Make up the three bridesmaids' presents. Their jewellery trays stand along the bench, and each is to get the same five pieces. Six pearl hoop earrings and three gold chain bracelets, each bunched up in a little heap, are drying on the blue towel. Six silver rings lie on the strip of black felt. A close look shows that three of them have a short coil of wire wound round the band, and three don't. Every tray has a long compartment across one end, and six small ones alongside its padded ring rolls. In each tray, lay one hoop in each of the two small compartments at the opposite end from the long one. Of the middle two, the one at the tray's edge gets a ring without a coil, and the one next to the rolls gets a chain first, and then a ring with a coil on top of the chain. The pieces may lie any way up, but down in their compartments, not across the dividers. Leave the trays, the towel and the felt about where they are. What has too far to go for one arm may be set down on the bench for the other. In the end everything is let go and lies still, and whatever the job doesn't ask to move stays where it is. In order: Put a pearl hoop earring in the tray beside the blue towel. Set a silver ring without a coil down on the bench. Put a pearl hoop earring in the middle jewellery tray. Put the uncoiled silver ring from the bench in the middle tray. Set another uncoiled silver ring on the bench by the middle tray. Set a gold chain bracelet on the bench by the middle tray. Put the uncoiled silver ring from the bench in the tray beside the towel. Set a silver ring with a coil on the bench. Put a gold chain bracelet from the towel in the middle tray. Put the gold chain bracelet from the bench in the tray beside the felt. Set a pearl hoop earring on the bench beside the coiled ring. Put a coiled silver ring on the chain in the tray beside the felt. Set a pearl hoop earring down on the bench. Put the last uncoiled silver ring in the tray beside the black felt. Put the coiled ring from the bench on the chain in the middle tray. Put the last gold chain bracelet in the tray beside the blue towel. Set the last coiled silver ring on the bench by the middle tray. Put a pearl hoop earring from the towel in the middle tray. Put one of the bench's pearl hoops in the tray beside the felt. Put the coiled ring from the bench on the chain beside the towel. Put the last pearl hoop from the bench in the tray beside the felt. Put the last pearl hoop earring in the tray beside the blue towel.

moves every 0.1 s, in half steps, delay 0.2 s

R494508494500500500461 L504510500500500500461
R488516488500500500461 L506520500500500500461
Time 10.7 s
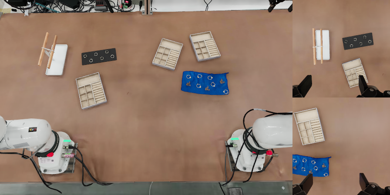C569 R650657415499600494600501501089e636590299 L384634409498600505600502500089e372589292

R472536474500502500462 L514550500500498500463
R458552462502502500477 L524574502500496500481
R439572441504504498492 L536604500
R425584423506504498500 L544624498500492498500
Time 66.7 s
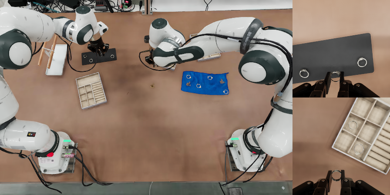C569 R517743400500600500599500513021e596617331 L428748416501600498600499502022e382611333

R657498570 L633494417506496502490
R655496570500494500490 L631492419506496502490
R653496572 L629492423506496502490
R651496572500494500490 L627494425508496504490
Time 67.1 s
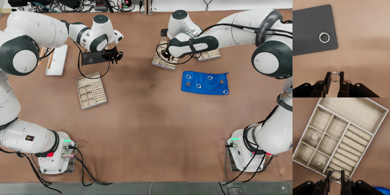C569 R542743411501600499599499515021e607613333 L450748401501600497600499502022e390610329

R649496573 L627496427508496504490
R641496571502496500490 L621498435508498504490
R635496571502496502490 L617498441508498504490
R615498561 L600502459508498504490
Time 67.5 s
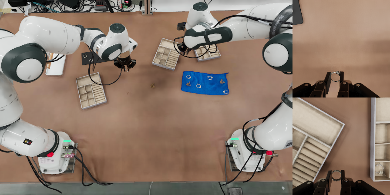C569 R566743423501600499598499517021e615611335 L470748386501600497600499503022e398610325

R599498555500496500490 L590508471506496504490
R568512543 L568526489506496504490
R544524534 L554542501504496504490
R516534524 L536554512504496502490
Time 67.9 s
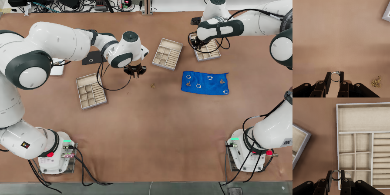C569 R585743430501600499598499519021e621611337 L483747377501600499600499502022e403611323

R500544520 L524556522504498502490
R494546520 L520550526506498502490
R494544520 L518542528508498502490
R494536520 L518534530508496502490
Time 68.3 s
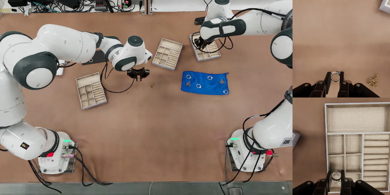C569 R587746431501600499598500519021e623612338 L485752375500600497600500502022e406613324

R496528522 L518528528508496500490
R496520522 L518522528510496500490
R498514524 L518518526510498500490
R498512524 L516514526508498502490
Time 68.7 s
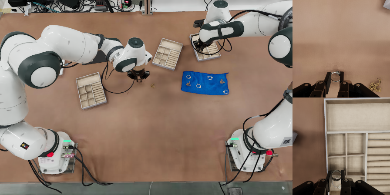C569 R587749430500600498598500519021e623614339 L485755375500600497600500502022e407615326

R498512524 L516514524508498502490
R496512524 L516514524508498502490
R496512522 L516514524508498502490
R496510516 L516512520506498502490
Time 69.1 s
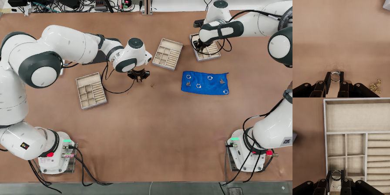C569 R587750431500600499598500519021e622615340 L486755376500600497600500502022e407616326

R498508508 L512510514
L508508508
L502502504
R504494498
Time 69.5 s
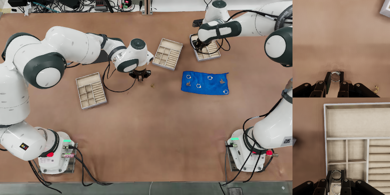C569 R586752434500600499598500519021e622617342 L488757378500600500600500503022e409618327

R506494496 L496496500
R506494496 L496494498
R506496496 L496496498
R504496496 L496496498
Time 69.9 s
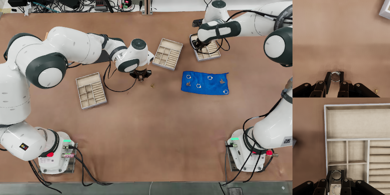C569 R586752434500600499598500519021e621617342 L488758379500600500600500503022e409618327

R504496494 L496496498
R504496494 L496496498
R502496494 L496496498
R502496494 L496496498
R502496494 L496496498
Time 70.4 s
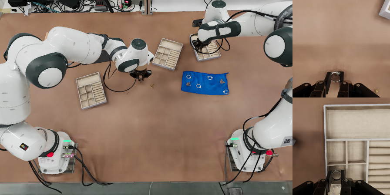C569 R586752434501600499598500520021e622617342 L488758379500600500600500503022e409618327

R502496496 L496496498
R502498496 L496496498
R500498496 L496496498
R500500496 L496496496
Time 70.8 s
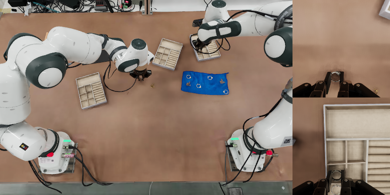C569 R587751434501600499598499520021e622617342 L488758379500600500600500503022e409618327

L494498496
L494500496
L494500496
R500500500502500502540 L496500496500500500540
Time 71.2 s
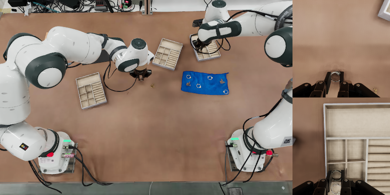C569 R587751433501600499598499520021e622616341 L488757379500600501600500503022e409618327

R500500502502500502540 L496498496500500500540
R500500502502500502540 L498498498500500500540
R498500504502500502538 L500498500500500500535
R498480504502500502526 L502480500500500500522
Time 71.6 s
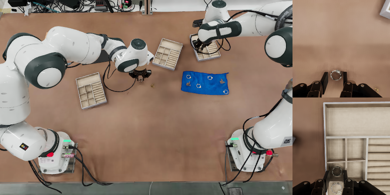C569 R587751433501600499598499520042e622616341 L487757378499600500600501503046e409618327

R498462504502500502514 L502462500500500500509
R506452484500498502500 L516446490
R514448464498494502500 L530436478500498500500
R535464420496488500500 L554452461498496498500
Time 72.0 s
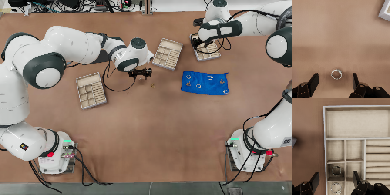C569 R587747434501600501598499520068e622614339 L487754379499600501600501503068e408616325

R553478387496484502500 L573472449498494498500
R567490357496480502500 L587502443496494498500
R576494343498478504500 L595522441496494500500
R578492335500478504500 L586540455496494500500
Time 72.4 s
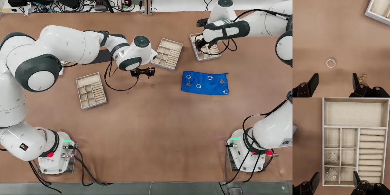C569 R594744423502600500597498526068e625606331 L494747373500600502600500505068e409614322

R578488335500478504500 L578554471496494500500
R576494337502478504500 L556562491
R572500343502478504500 L540564508
R565512359502480506500 L530558516
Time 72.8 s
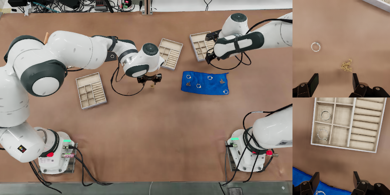C569 R607745399503600499593498537068e629597318 L502750364499600501600501506068e413616321

R557522375502482506500 L528550518
R543528410502488504500 L530540516
R529532440502492504500 L530534514
R512530476504494504500 L530526514
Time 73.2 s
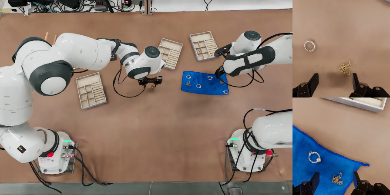C569 R617749377502600498589499546068e631592308 L502755365498600499600502507068e415619323

R504530500 L530522514
R500528514 L530520514
R500530518 L530520514
R502530520 L526520510
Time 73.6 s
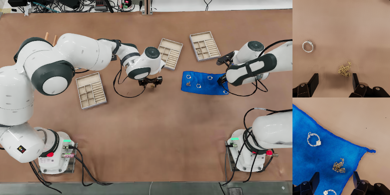C569 R619753372501600500588499547068e631592307 L503756365499600499600501507068e416621323

R502528520 L520516508
R502520522 L512508506
R500514522 L504500506
R498510524 L498494504
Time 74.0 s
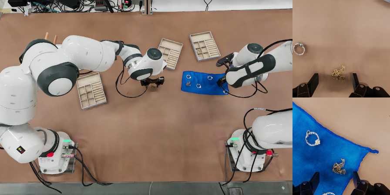C569 R619756371500600500588500548068e632593310 L506759366499600500600501507068e419623324

R498508526 L494492500
R498508526 L494492498
R498508522 L494494496
R498508516 L494494496
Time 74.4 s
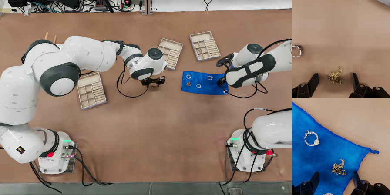C569 R619756372500600500588500548068e632594311 L507760367500600500600500508068e419624324

R496506508 L494494496
R498504502 L494494496
L494494496
R500496498 L492494496
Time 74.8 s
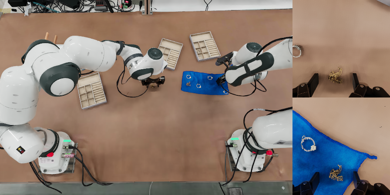C569 R619757375500600500588500548068e632594314 L507759367500600501600500508068e419624324

R500494498 L492496496
R502494498 L492498494
R502494498 L492500494
R502494498 L494500496
